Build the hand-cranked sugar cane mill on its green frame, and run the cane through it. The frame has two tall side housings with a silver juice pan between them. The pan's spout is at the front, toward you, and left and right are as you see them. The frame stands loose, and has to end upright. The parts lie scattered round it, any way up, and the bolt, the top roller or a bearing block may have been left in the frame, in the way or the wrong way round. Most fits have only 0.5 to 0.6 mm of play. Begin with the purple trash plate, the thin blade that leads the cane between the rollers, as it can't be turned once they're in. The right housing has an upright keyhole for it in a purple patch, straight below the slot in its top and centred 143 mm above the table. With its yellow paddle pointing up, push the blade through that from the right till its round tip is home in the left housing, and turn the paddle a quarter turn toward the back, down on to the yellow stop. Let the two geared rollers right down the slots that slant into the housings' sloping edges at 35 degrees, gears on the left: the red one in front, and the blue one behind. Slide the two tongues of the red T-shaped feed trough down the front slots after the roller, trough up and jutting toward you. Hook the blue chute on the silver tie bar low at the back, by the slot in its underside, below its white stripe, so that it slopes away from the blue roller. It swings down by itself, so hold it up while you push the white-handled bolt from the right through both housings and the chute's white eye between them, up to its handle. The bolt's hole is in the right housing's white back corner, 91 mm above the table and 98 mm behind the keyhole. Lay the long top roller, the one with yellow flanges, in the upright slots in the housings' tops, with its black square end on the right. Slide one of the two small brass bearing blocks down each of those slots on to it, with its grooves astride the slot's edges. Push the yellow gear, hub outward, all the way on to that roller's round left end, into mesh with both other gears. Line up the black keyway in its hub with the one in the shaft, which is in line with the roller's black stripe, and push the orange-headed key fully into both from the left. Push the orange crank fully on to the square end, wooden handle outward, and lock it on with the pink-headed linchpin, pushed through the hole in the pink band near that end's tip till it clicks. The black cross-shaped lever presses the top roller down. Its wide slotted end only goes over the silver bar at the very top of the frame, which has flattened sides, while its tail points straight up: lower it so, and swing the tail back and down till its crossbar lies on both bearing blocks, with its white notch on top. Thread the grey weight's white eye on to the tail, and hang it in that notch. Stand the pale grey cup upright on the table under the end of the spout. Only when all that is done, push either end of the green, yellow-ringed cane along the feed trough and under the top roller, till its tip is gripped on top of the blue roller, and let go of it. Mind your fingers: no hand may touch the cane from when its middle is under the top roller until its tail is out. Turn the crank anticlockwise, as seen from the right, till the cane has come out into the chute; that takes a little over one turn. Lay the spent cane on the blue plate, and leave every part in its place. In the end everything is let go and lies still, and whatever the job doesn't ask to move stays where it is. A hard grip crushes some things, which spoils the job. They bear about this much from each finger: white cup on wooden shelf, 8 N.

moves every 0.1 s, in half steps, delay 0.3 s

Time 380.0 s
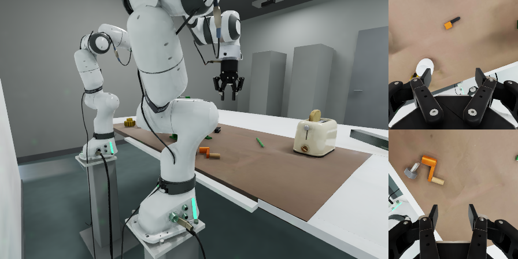C513 R539520475501600499597500524051e485452369 L431516632488598487535492407074e358446553

L400526549522444504500
L399526547522444504500
L396532542522444504500
L395534541522444504500
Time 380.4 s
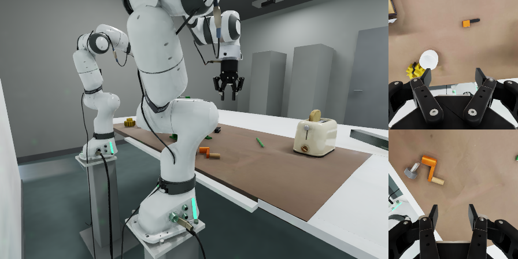C513 R539520475501600499597500524051e485452369 L421518639491599489560496420074e356446551

L391540531521446502500
L389546525519448504500
L406538516518460505500
L408540507517462503500
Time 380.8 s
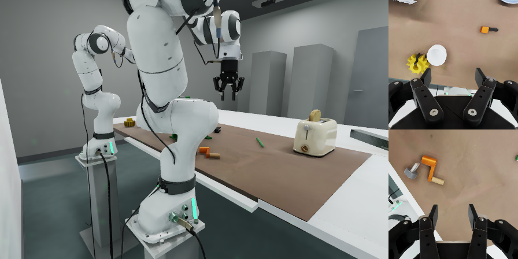C513 R539520475501600499597500524051e485452369 L410523646495599490580499440074e355447548

L407544506517462503500
L409544502517464503500
L402550499517464503500
L402554495515464504500
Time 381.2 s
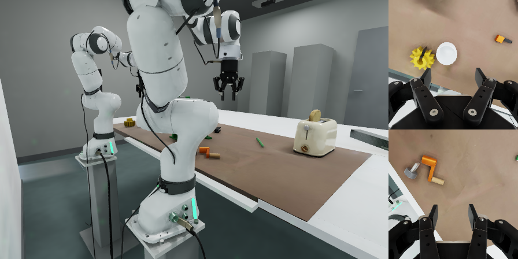C513 R539520475501600499597500524051e485452369 L399529649498600492591499459074e354447545

L398558493515464504500
L419542492513474505500
L419544492513474505500
L419544492513474505500
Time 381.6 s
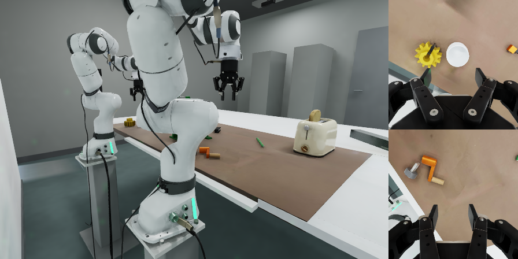C513 R539520475501600499597500524051e485452369 L390535650500600494597498474074e353448541

L417548492515472504500
L423544490513476505500
L437542490512484506500
L452538490513490508500
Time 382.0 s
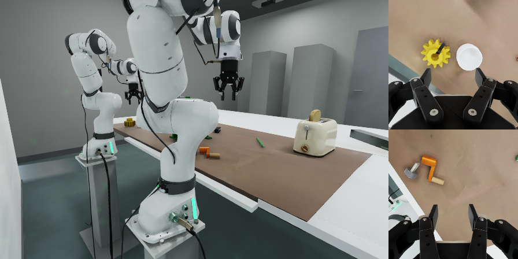C513 R539520475501600499597500524051e485452369 L380543650503600495599496490074e353449539

L461536493511492509500
L465532492511494509500
L467528494511496509500
L468524495510496508500
